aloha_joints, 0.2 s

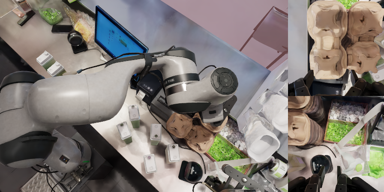R joints -120 82 137 -166 -58 103 43, 331 -256 302, 37 4 -93, 14 -99 1, 28. L joints 9 0 -44 -110 11 115 44, 499 1 350, 17 9 -98, -98 -9 -18, 76. Camera 155 -29 1106, 28 26 -92, 67 -74 0
[0.149, 0.003, -0.768, -1.928, 0.193, 2.012, 0.767, 0.85, -2.097, 1.434, 2.391, -2.902, -1.007, 1.799, 0.752, 0.31]

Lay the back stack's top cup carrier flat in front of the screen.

[0.142, 0.015, -0.773, -1.929, 0.240, 2.026, 0.734, 0.85, -2.099, 1.431, 2.394, -2.896, -0.995, 1.808, 0.745, 0.31]
